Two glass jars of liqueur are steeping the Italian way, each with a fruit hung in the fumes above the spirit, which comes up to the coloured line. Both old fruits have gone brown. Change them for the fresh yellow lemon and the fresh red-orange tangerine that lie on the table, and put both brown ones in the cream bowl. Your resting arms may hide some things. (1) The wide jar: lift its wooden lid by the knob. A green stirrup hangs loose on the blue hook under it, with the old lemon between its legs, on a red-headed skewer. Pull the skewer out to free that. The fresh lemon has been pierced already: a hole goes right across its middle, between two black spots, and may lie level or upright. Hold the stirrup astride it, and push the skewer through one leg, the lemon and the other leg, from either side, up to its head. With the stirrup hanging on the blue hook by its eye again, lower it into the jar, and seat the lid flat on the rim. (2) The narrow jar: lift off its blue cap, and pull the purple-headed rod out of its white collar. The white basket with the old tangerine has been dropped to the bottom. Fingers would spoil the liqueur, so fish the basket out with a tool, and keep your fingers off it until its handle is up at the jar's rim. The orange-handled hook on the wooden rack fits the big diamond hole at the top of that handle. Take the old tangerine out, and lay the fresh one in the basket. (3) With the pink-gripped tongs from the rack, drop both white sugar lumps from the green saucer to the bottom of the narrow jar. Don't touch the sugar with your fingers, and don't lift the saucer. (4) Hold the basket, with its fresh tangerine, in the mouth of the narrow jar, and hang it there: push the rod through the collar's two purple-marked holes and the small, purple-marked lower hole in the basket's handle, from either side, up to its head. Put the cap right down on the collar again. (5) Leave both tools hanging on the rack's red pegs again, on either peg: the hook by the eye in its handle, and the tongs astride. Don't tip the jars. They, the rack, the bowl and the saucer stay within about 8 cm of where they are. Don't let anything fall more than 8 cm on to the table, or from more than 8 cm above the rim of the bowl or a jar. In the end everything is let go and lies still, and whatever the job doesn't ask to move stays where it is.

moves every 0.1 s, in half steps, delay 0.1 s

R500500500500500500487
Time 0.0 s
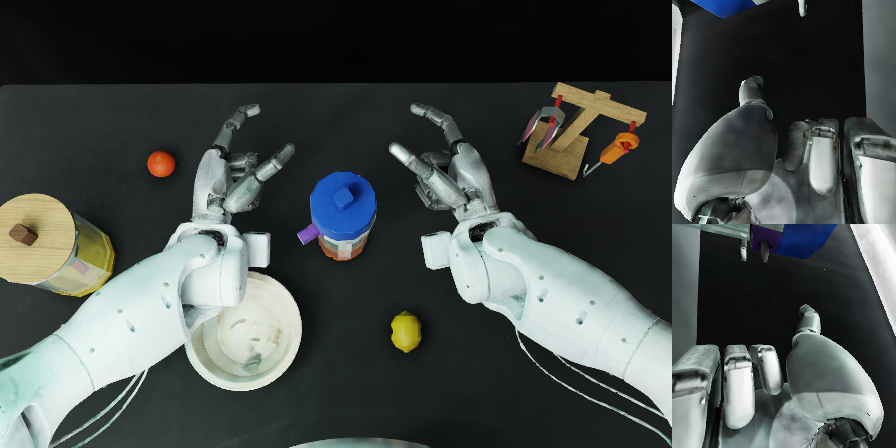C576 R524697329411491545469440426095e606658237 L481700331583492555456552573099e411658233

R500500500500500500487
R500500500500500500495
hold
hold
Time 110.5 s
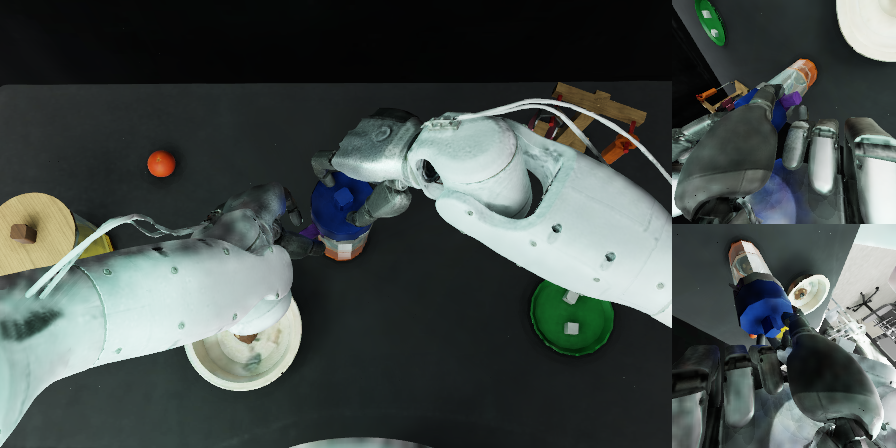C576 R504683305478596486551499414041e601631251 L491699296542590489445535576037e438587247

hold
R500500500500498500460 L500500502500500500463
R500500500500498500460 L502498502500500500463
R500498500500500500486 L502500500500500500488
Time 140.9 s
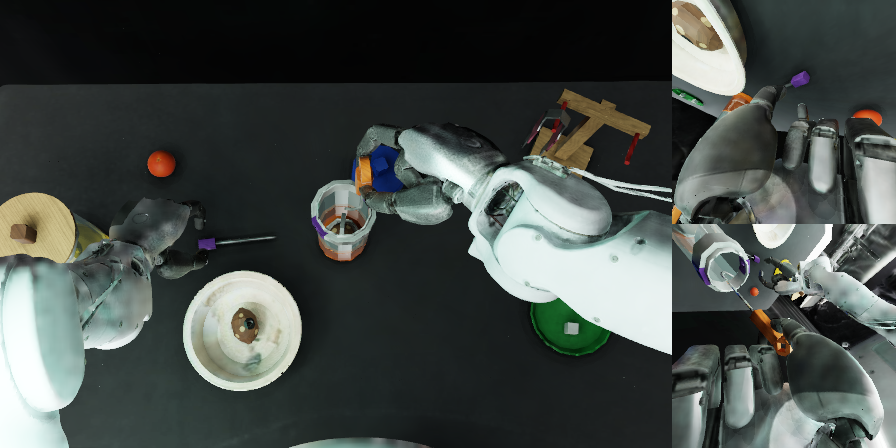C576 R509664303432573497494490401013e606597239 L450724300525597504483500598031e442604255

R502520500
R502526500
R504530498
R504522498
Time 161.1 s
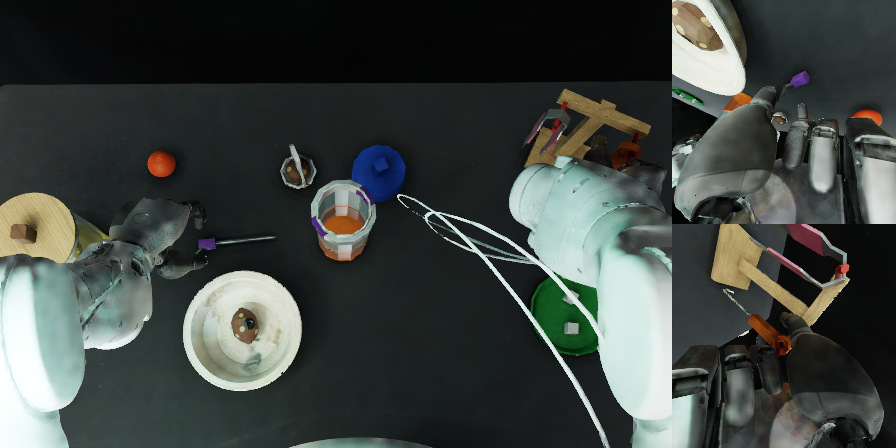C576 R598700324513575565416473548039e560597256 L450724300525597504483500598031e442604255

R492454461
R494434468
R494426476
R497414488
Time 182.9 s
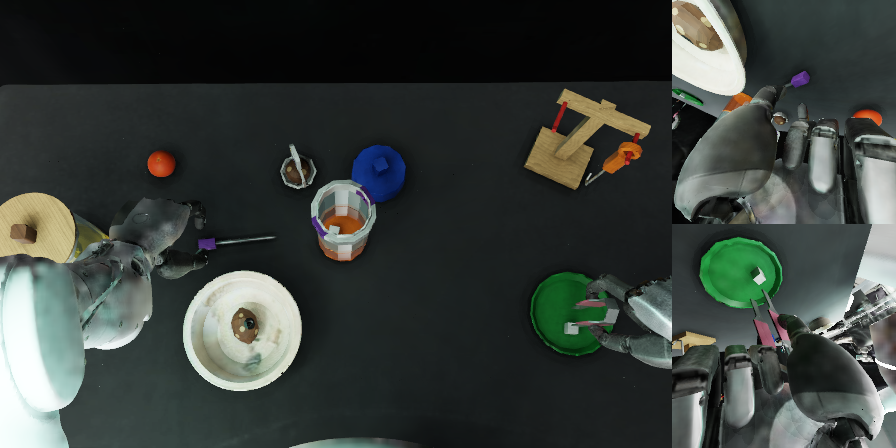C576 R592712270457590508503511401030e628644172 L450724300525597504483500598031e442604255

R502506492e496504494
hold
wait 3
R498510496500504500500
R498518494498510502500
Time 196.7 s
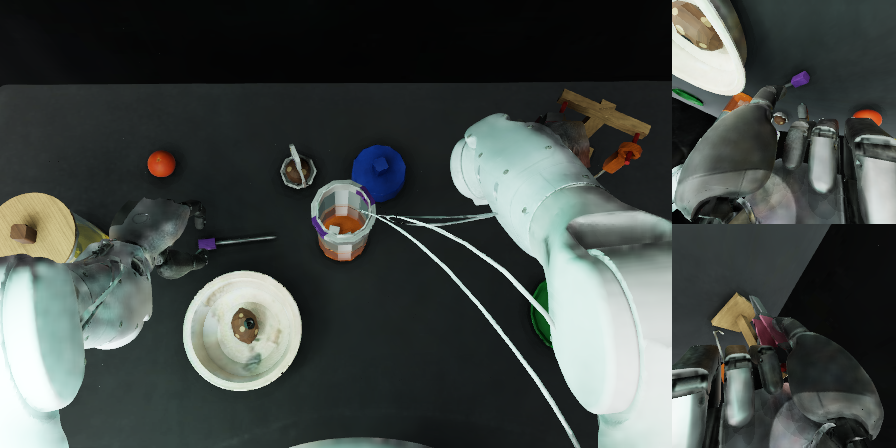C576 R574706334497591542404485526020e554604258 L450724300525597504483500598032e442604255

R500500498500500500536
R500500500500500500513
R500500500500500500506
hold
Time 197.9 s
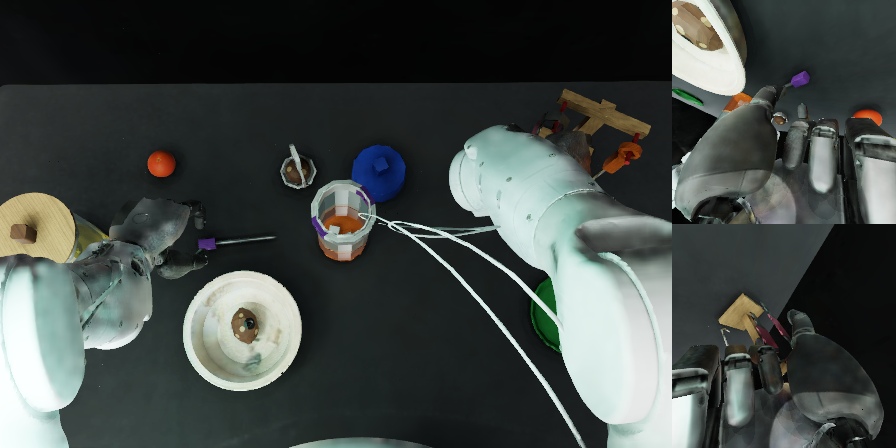C576 R573705330498591542404486525060e555600257 L450724300525597504483500598032e442604255

R499496492
R490484475
R481470457
R488478473
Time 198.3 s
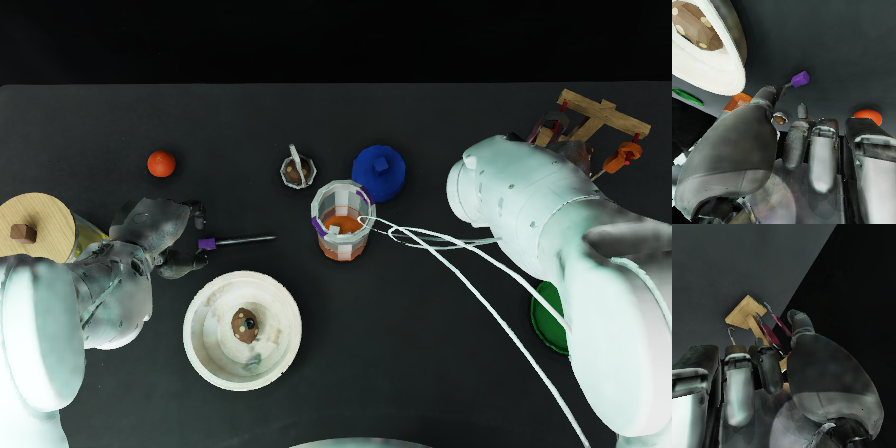C576 R572703326498591542404486526060e555597256 L450724300525597504483500598032e442604255

R496494494
hold
hold
L500500500500500500519
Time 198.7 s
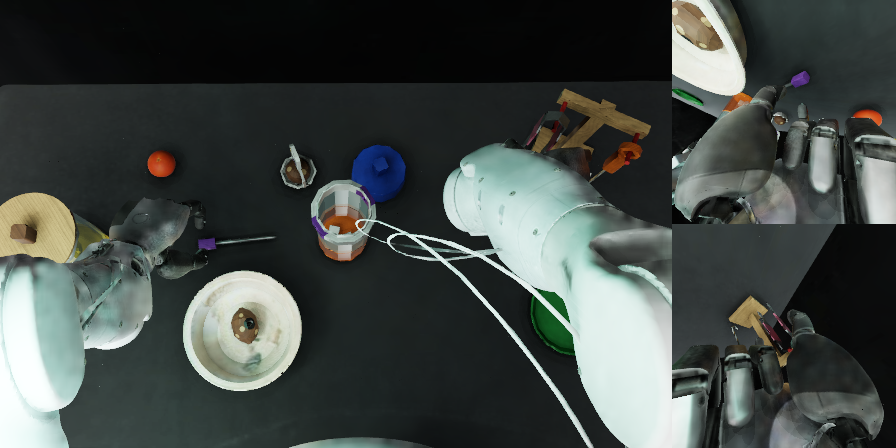C576 R570700323497591542404485525060e555593254 L450724300525597504483500598032e442604255

L500500500500500500519
L500500500500500500511
hold
hold
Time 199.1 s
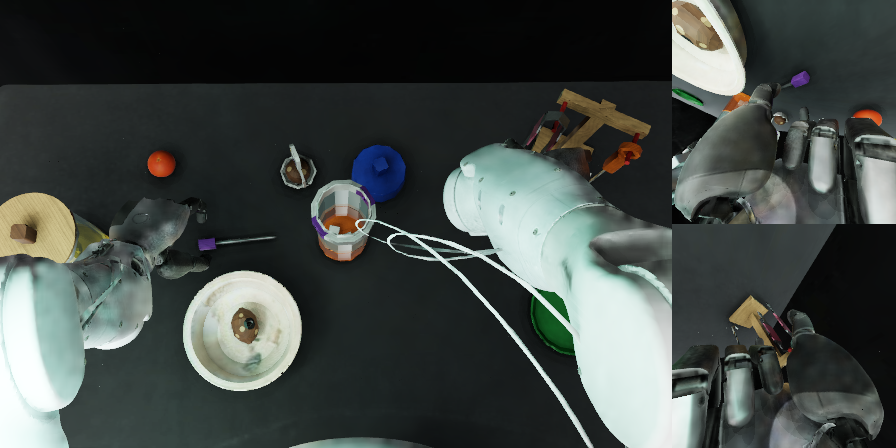C576 R570700323497591542404485526060e555593254 L450724300525597504483500598049e442605255

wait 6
L504502504e498504500
L517506515500506496500e498512502
L536510528501514492500e498522506
L552512539501518490500e496532506
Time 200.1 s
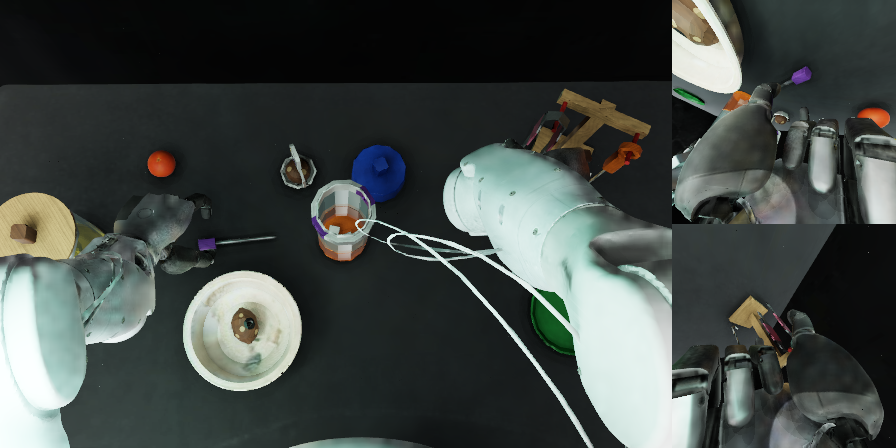C576 R570700323497591542404485526060e555593254 L453725303527596504486500599049e442606256

L559512548501522488500e496538508
L563512552501524486500e496546508
L563510554501526486500e494552506
L557506556503524488500e494554504
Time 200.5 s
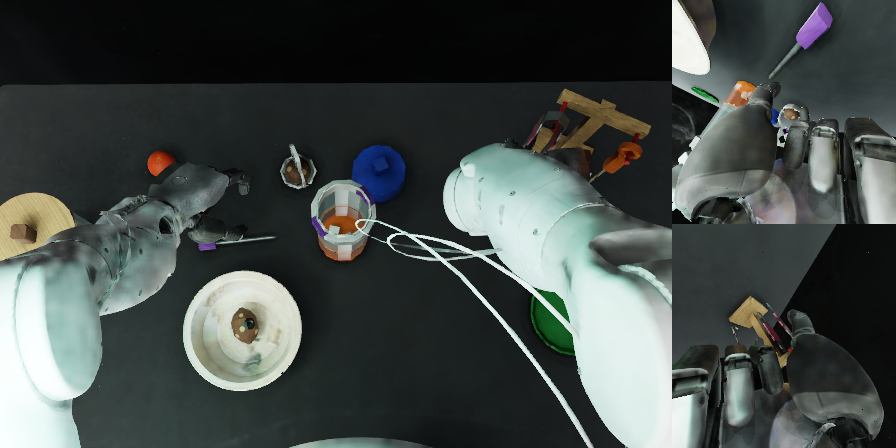C576 R570700323497591542404485526060e555593254 L466727314536593499503500600049e441615257

L547500555503520490500e494554502
L535498550502518492500e494552500
L521496547502516494500e494552498
L509496541502512496500e494548496
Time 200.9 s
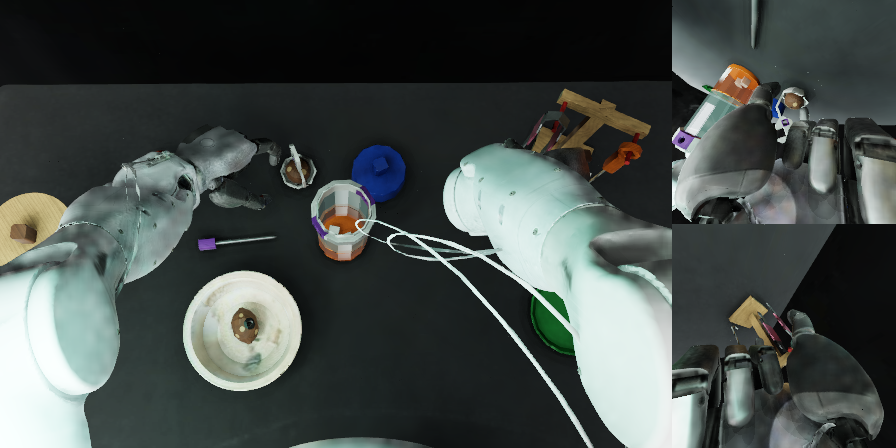C576 R570700323497591542404485526060e555593254 L475726326542591495518497598049e439626257

L500496534502508496500e496542496
L494498526500506498500e496536496
L493498518e496526496
L495500510e498514498
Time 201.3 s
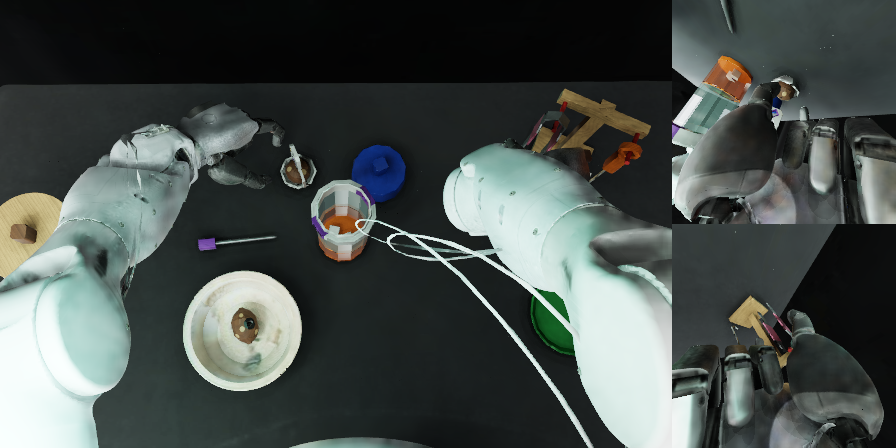C576 R570700323497591542404485526060e555593254 L475725333543590494524495597049e439634257

L498500502e500506498
hold
hold
hold
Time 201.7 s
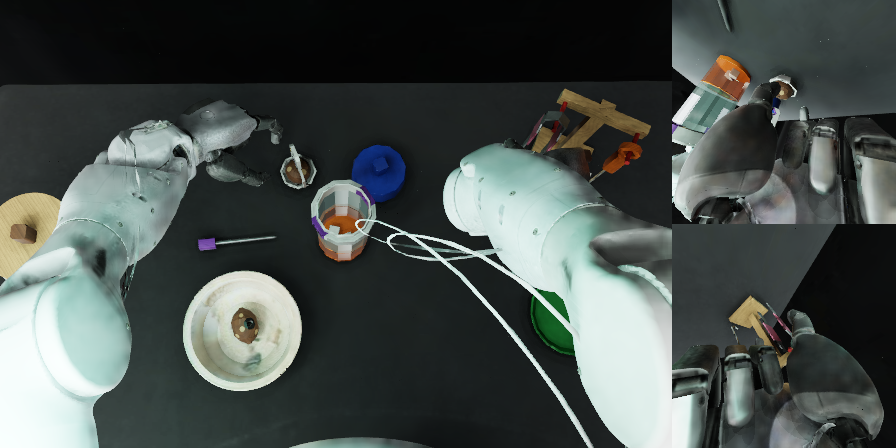C576 R570700323497591542404485526060e555593254 L474725333543590493524496597049e438635256

hold
L504504498
L510506497
L516510495
L520512495
L522512493e496512498
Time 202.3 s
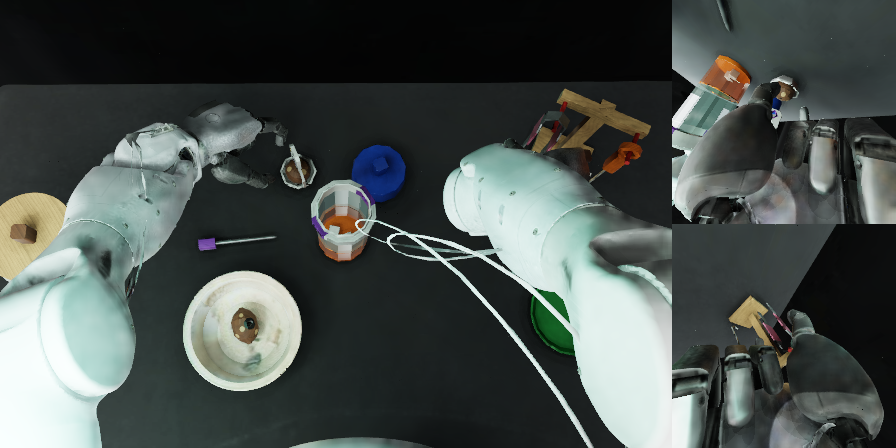C576 R570700323497591542404485526060e555593254 L477727333543590493524496597049e439636256

L525512492e494512496
L520514493
L520512493
L522510493
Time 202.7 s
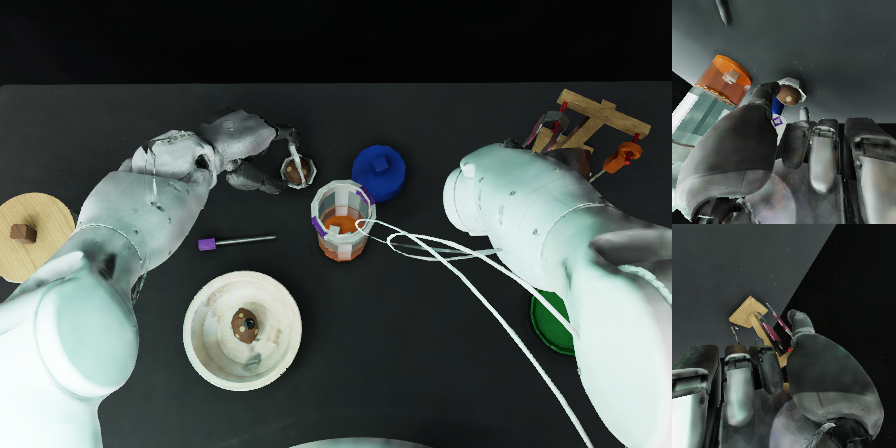C576 R570700323497591542404485526060e555593254 L481729331543590493524496597049e439638256

L518508495
L514506497
L508502499
Le492506498
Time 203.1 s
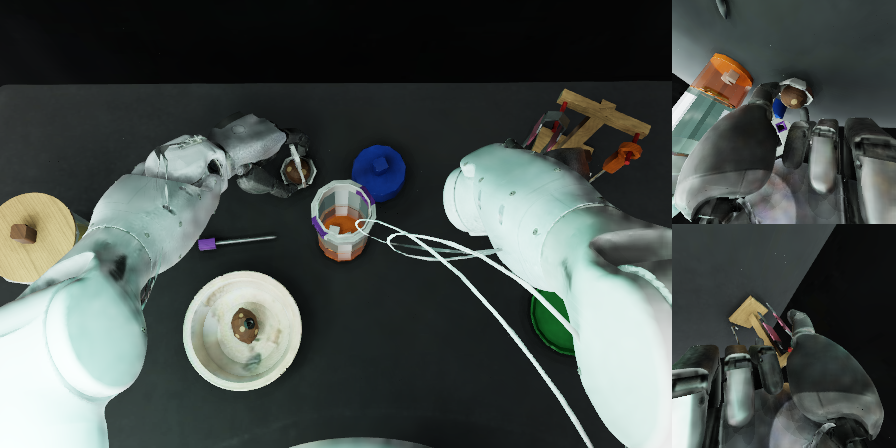C576 R570700323497591542404485526060e555593254 L485731330543590493524496597049e441638256

L500500502500500498460e490506497
L498502500500498498460
L500502498500500500469
L498500500500500500469
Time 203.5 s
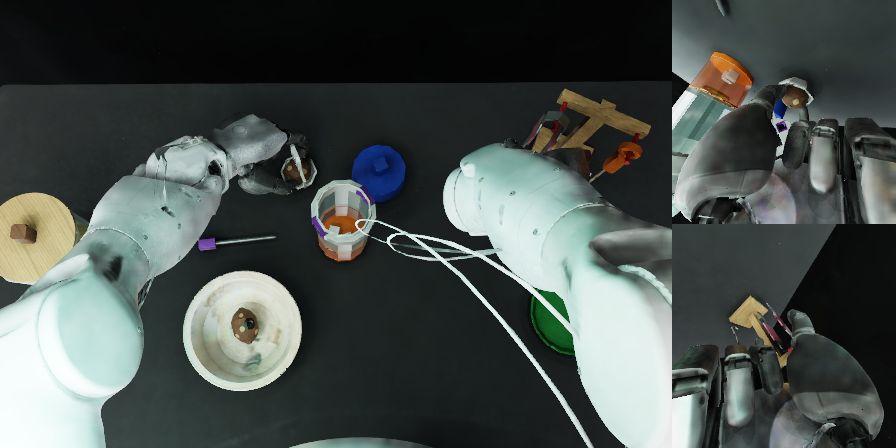C576 R570700323497591542404485526060e555593254 L485731330544590494524495597034e440639256

L500500500500500500469
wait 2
L500492500
L500484500
L494482504
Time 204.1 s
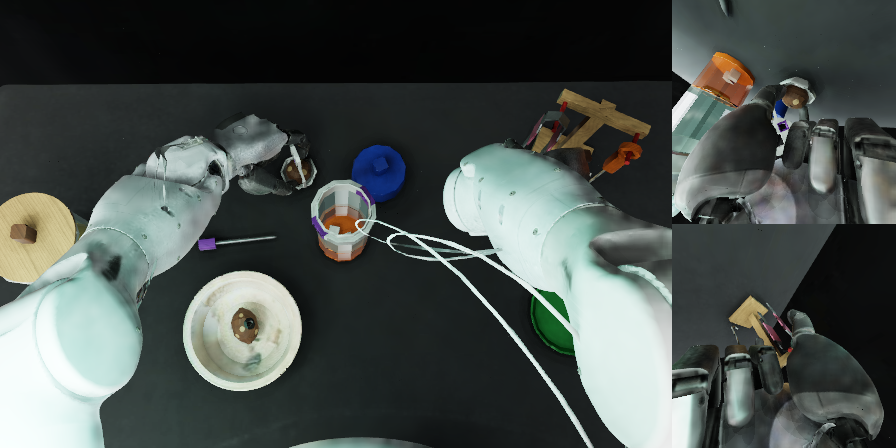C576 R570700323497591542404485526060e555593254 L485730330544590493524495597034e439638256

L490484503
L486486505
L482488507
L480492507e480504495
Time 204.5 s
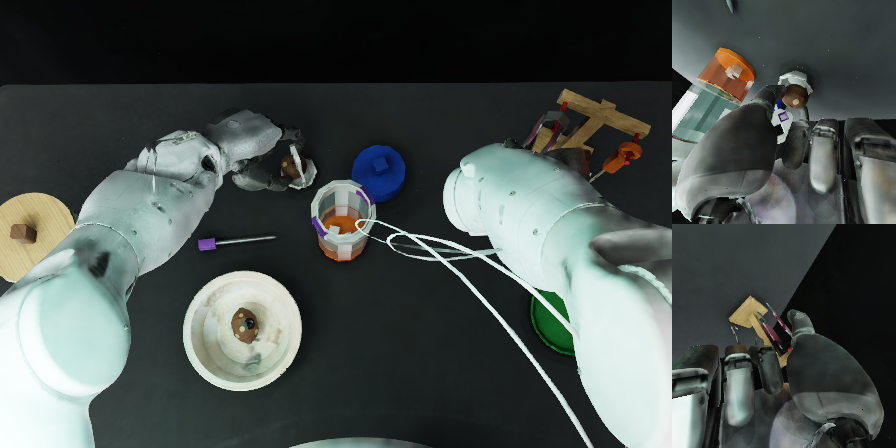C576 R570700323497591542404485526060e555593254 L483727331544590494524495597034e437635256

L480494507e478508493
L478498507
L478498507
L484498505
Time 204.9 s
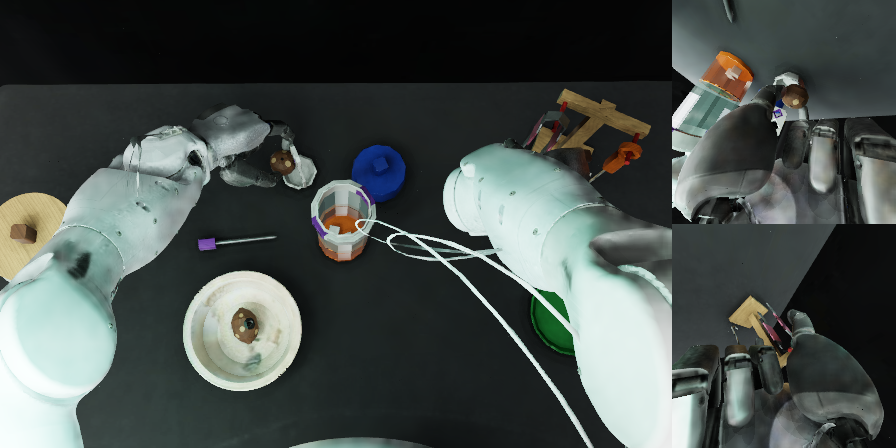C576 R570700323497591542404485526060e555593254 L479726332543590494524495597034e434636255

L486496503
L486496503
L486496505
L488498503
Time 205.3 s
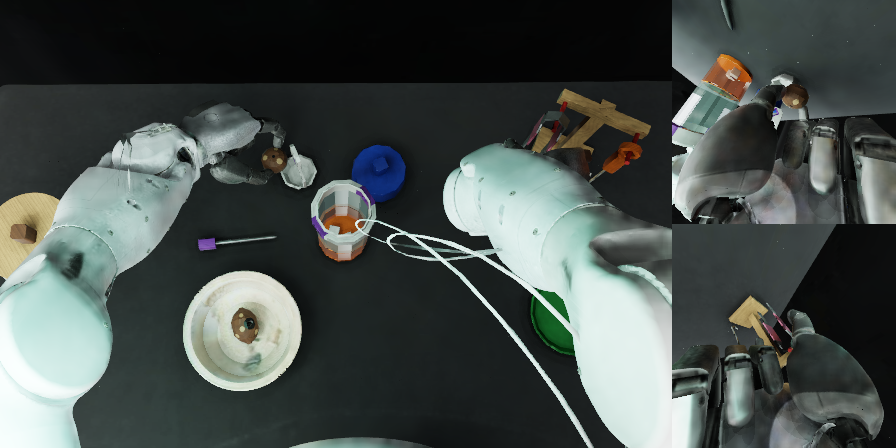C576 R570700323497591542404485526060e555593254 L476725333543590494524495597034e433636255

L480480505e476494495
L469462508e466480492
L477472511
L494492504
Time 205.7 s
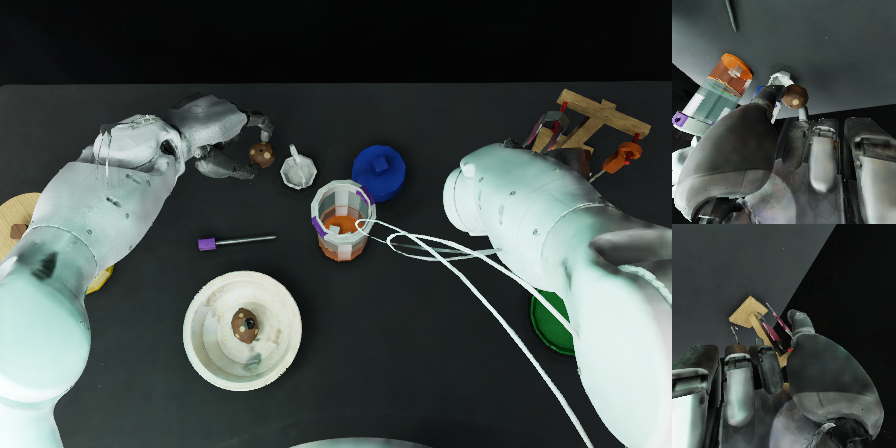C576 R570700323497591542404485526060e555593254 L471721334543590494524495597034e429635254

L500498500
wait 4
L500468500
L500436500
L498424504
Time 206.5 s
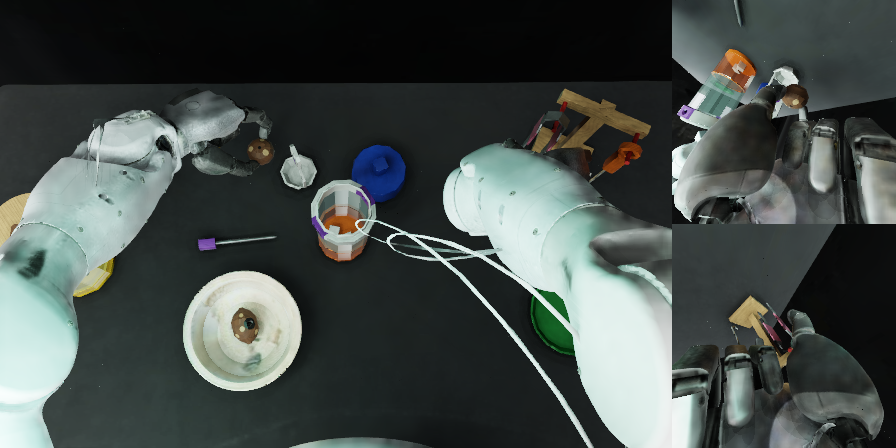C576 R570700323497591542404485526060e555593254 L471716334544590493524495597034e428631253

L498426502
L498426502
L498426502
L498456502e481478489
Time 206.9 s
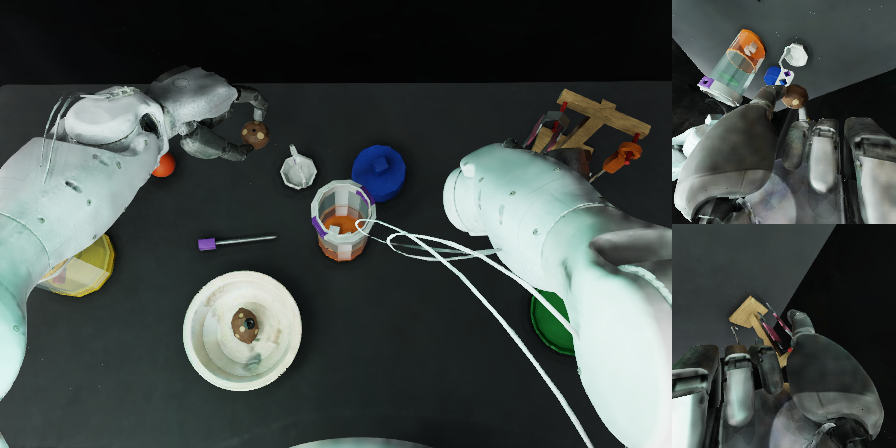C576 R570700323497591542404485526060e555593254 L471700334544590493524495597034e423619252

L498488502e488500493
hold
hold
hold
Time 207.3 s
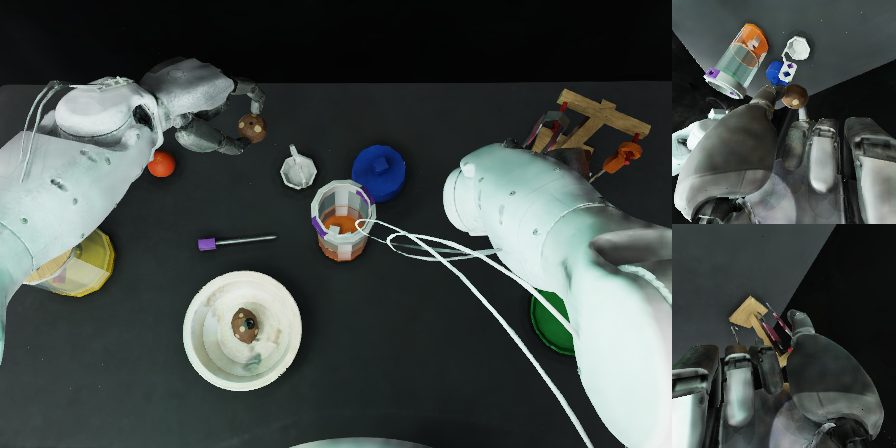C576 R570700323497591542404485526060e555593254 L471697334544590494524495597034e421616251

L496502496e496498498
L485510485500500506490e490490493
L472518470501502512490e483480489
L461524453501502516490e477472483
L452528437501502518490e469464476
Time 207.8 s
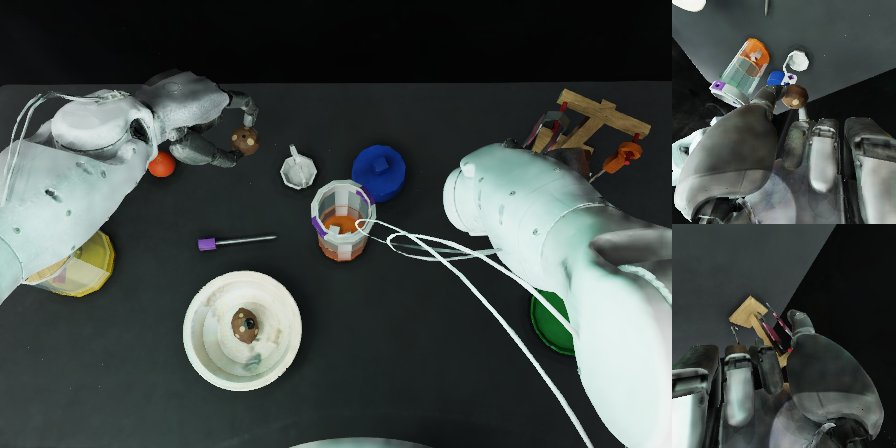C576 R570700323497591542404485526060e555593254 L467700329538592493525497597034e418613249

L447530421501502516490e466462470
L448530407499502514490e462460464
L454526395499500512490e462462460
L463520387500500506490e463464456
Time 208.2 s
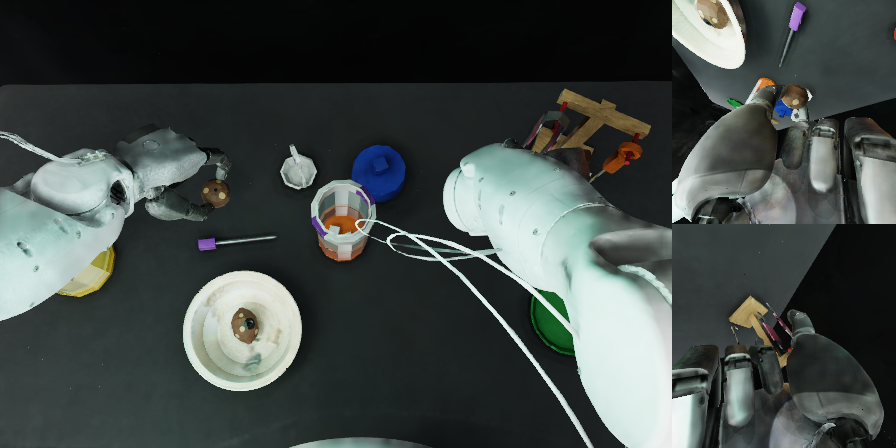C576 R570700323497591542404485526060e555593254 L457706310527596493527500596034e411606242

L477512384e463468454
L493504385498498496490e467472454
L507498394497496492490e471478456
L516492405499498492490e474484460
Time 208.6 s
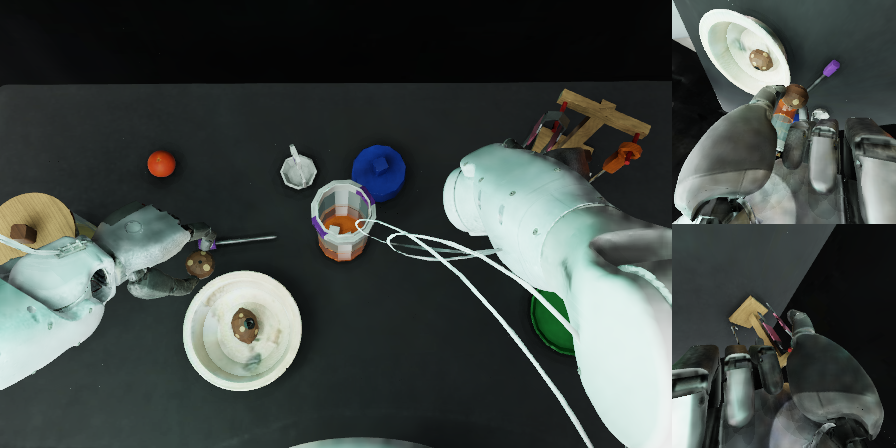C576 R570700323497591542404485526060e555593254 L453709285527596491526501596034e404599233

L521490423499498490490e478488467
L520490443499498490490e484494475
L512492467e491496485
L505496490e496498494
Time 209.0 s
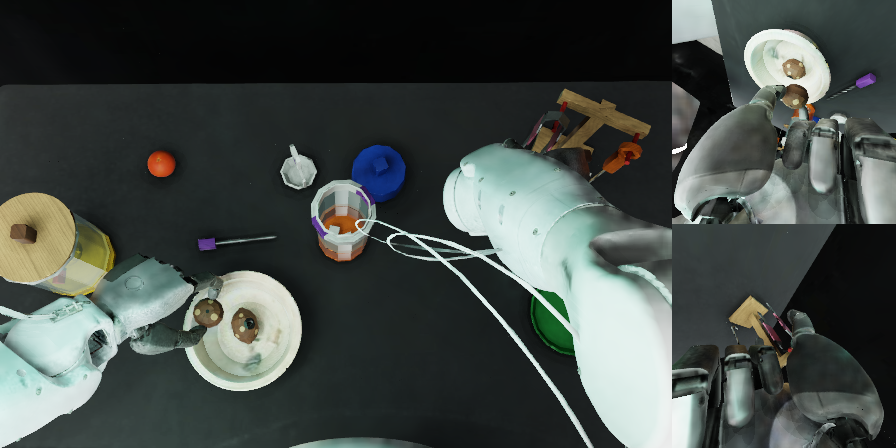C576 R570700323497591542404485526060e555593254 L457707270533594490525501597034e400597227

hold
hold
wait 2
L500512500
L500524500
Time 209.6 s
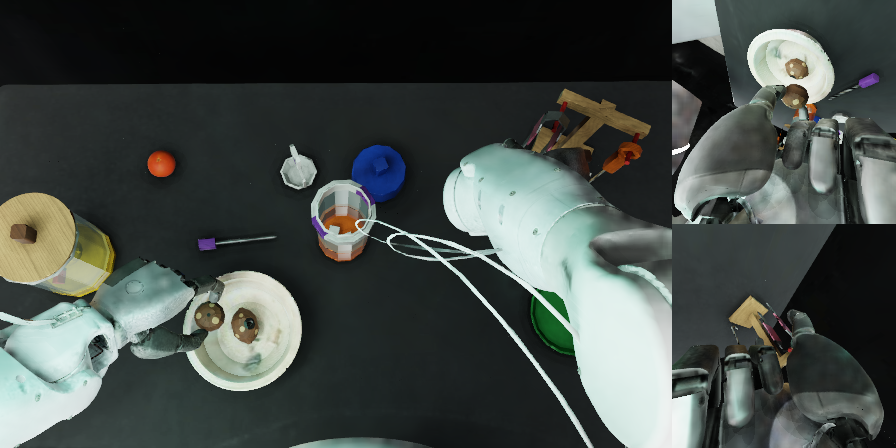C576 R570700323497591542404485526060e555593254 L457707270533594491525501597034e400597226

L500528498
L500524500
L502522500
L502524500
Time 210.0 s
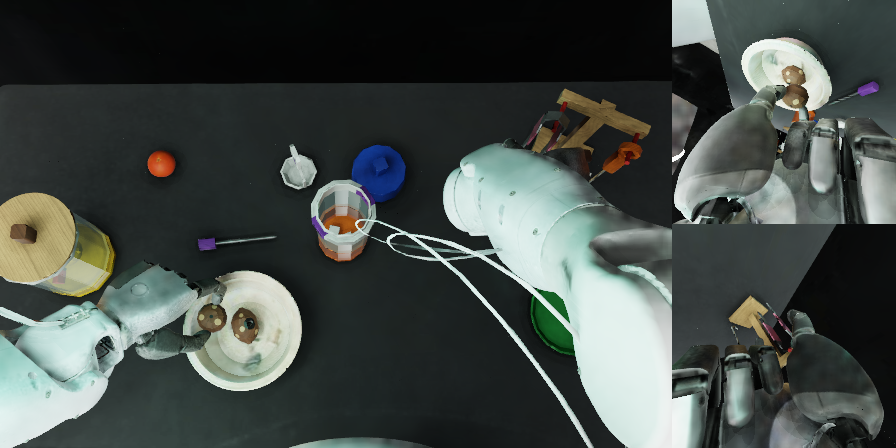C576 R570700323497591542404485526060e555593254 L457713270533594491525501597034e400601229

L500526500
L500526500
L500526498
L500526498
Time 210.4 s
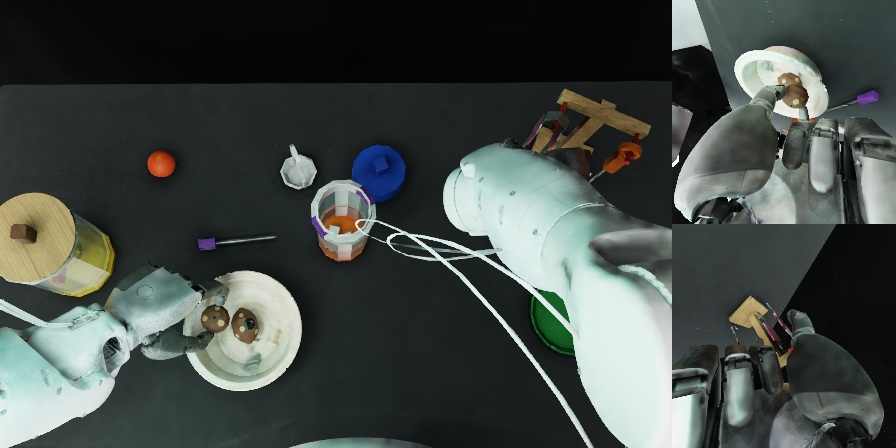C576 R570700323497591542404485526060e555593254 L457718270533594491525501597034e401605232

L502526500
L502524500e494526502
L500514500e488520493
L498504500
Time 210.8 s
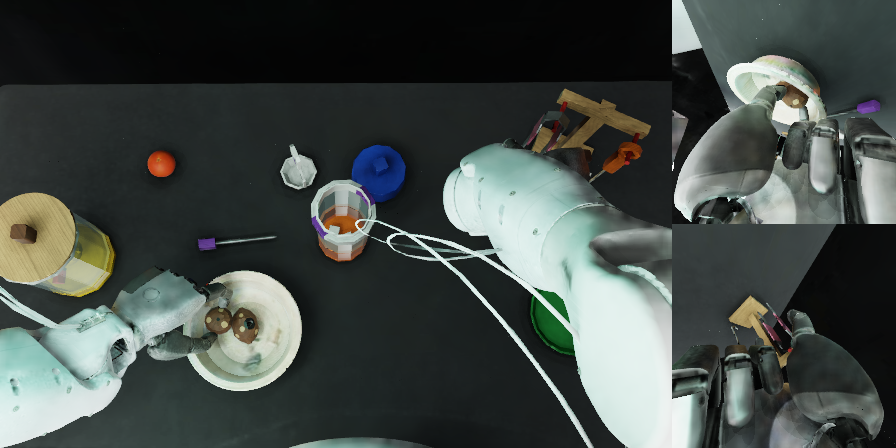C576 R570700323497591542404485526060e555593254 L457723270533594491525501597034e401610234

hold
L500500500500498500523
L502500500500498500523
L502500500500500500519
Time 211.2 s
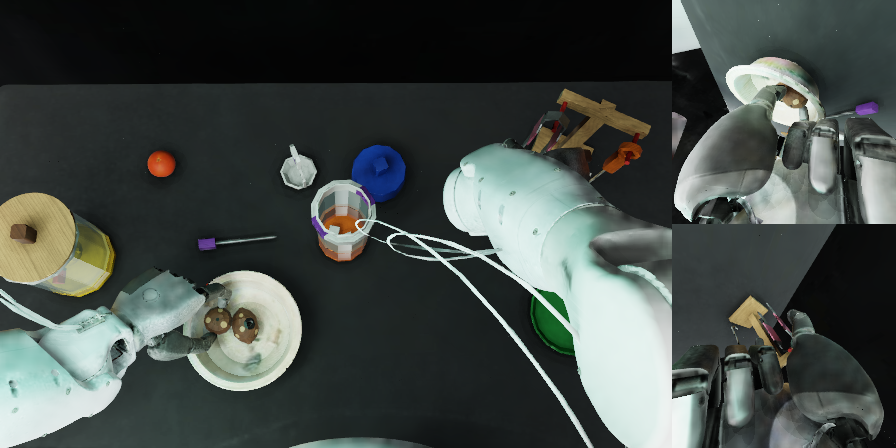C576 R570700323497591542404485526060e555593254 L457723270533594491525501597034e400610233

hold
hold
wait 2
L500480500
L500458500
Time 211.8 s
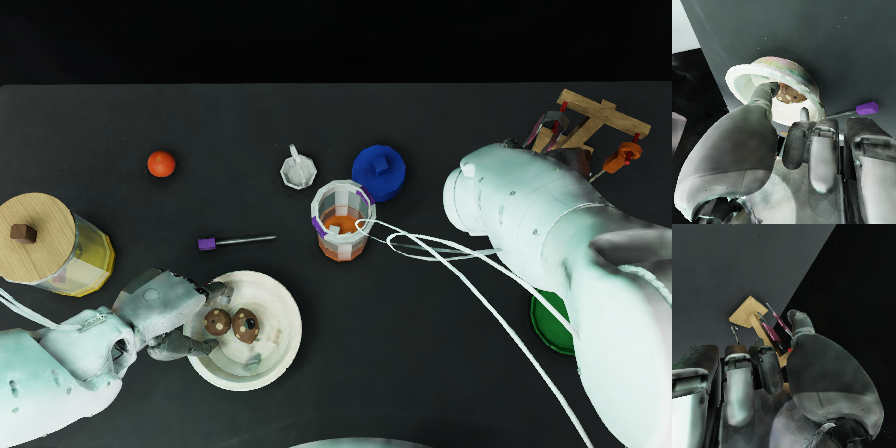C576 R570700323497591542404485526060e555593254 L457723270533594491525501597051e400609233

L498450500
L498450500
L500472502
L500492502
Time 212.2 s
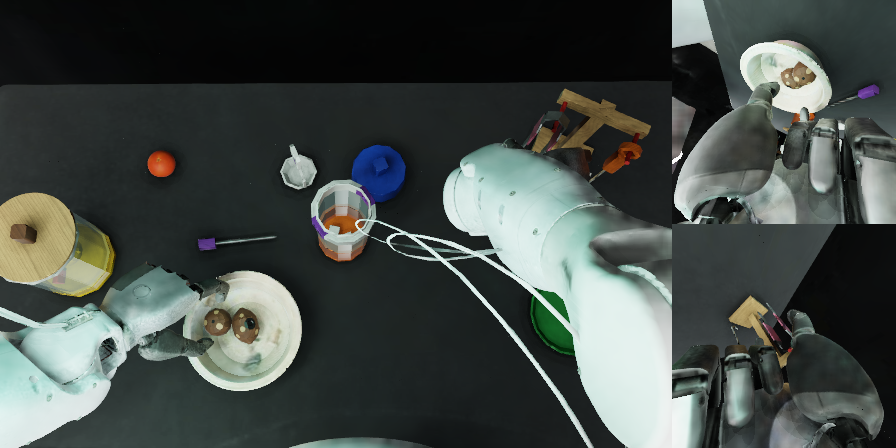C576 R570700323497591542404485526060e555593254 L457713270533594491525501597051e398603228

hold
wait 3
L500470500
L500438500
L500424502502500500507
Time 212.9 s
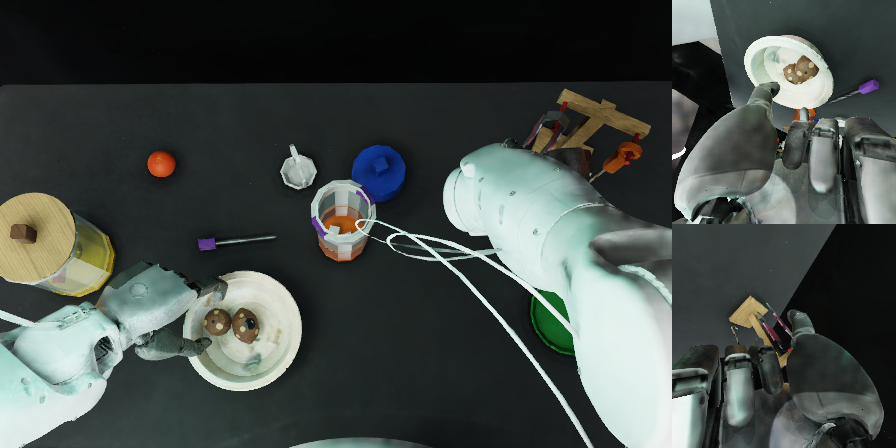C576 R570700323497591542404485526060e555593254 L457708269533594490525501597051e398599225

L500424502502500500507
L500424502
L500424502
L500456502
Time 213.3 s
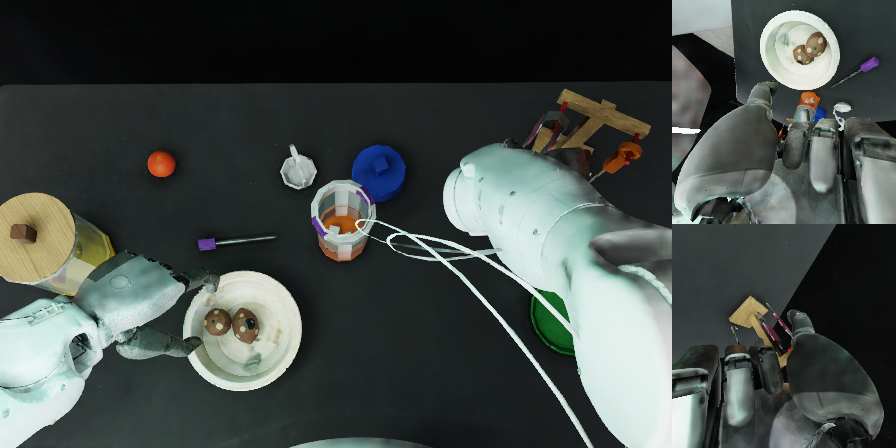C576 R570700323497591542404485526060e555593254 L457692269533594491525501597057e397589215

L500490502e508488499
Le508494506
hold
hold
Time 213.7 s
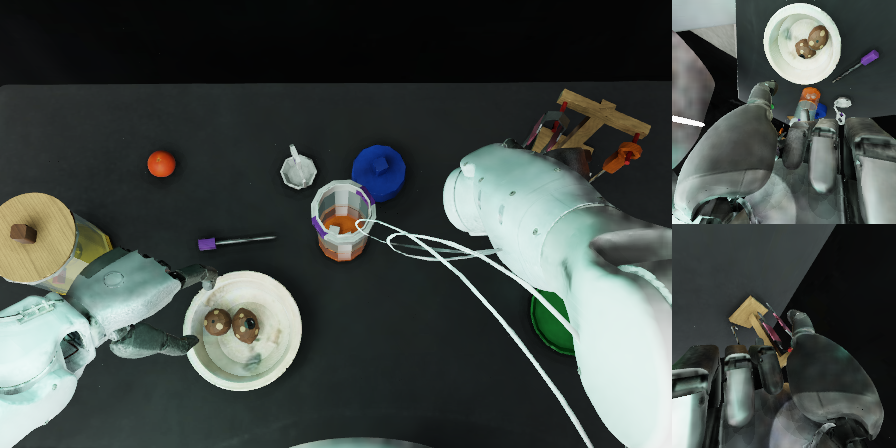C576 R570700323497591542404485526060e555593254 L457689270533594491525500597057e398586213

L493502512500496500500e502500504
L478508539502484502500e507502516
L461514574504470506500e514504535
L445522605503458508500e523508552
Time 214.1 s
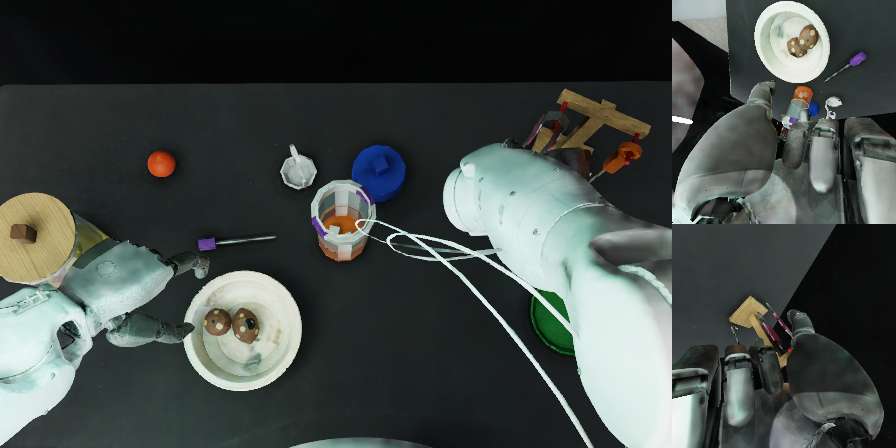C576 R570700323497591542404485526060e555593254 L455690273533594493519500598057e399586214

L434526626505448508500e530516566
L431530638508442506500e535526574
L435534640510436505500e539538579
L446540631508434502500e541550579
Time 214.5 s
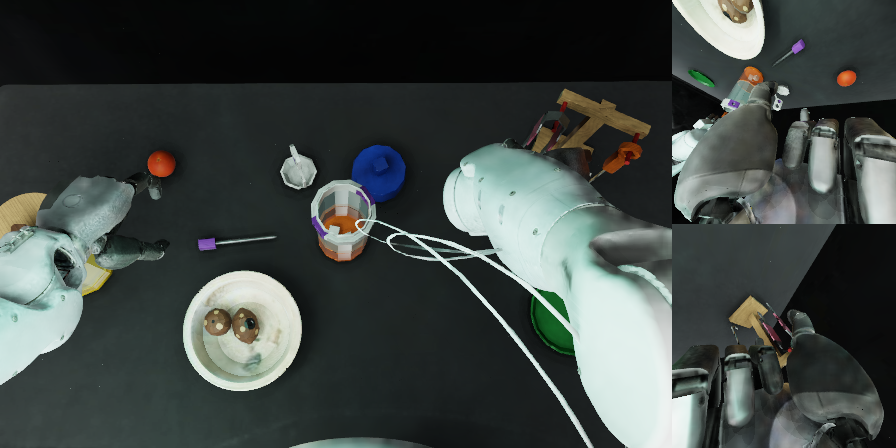C576 R570700323497591542404485526060e555593254 L441695300528596509481496598057e404590227

L459548616506434496500e543560575
L470554594504436492500e544568567
L482560569503438490500e543570557
L493562548501444488500e541568547
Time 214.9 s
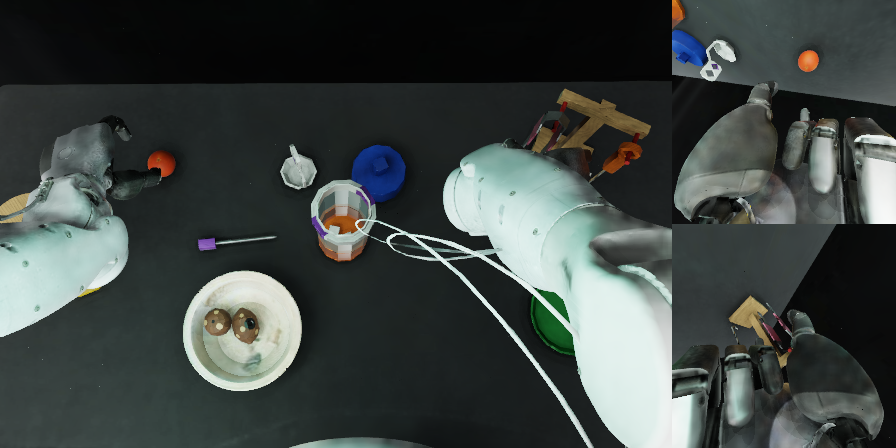C576 R570700323497591542404485526060e555593254 L430705327520594528431493572057e414603243

L502560526497454488500e534560534
L505550512497464490500e525546524
L506530504498478494500e515528513
L504512500498494498500e506510504
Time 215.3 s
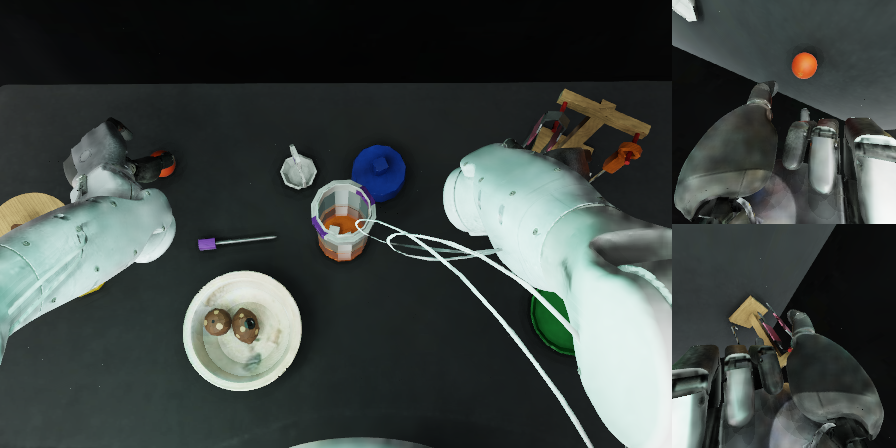C576 R570700323497591542404485526060e555593254 L430716332517593533412500547057e420614250

hold
hold
hold
hold
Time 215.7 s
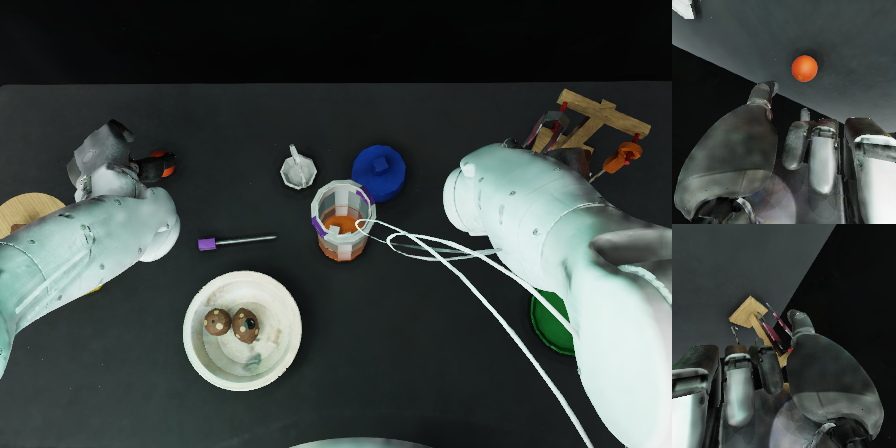C576 R570700323497591542404485526060e555593254 L430717333517593533411500546057e421616251

L502508500
L502514500
L502520500
L502522500e525508512
L502520500e529504514
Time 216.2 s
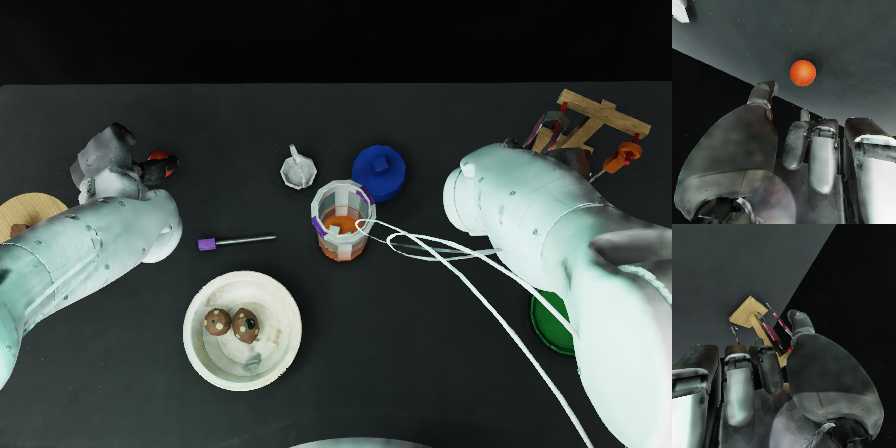C576 R570700323497591542404485526060e555593254 L430720332517593532411501546057e422618251

L502516502
L500518500
L502518500
L502516500
